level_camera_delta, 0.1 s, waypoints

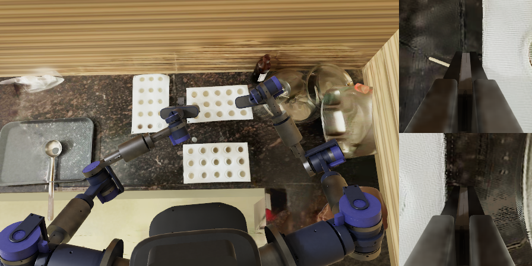R 238 1282 617, 13 93 36, 98 -18 12, 0. L -80 1295 596, 10 85 52, 99 -12 1, 0. Camera 1323, -1 94 34, 100 1 0

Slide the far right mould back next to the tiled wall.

R480500540501495503500 L490500550501500498500
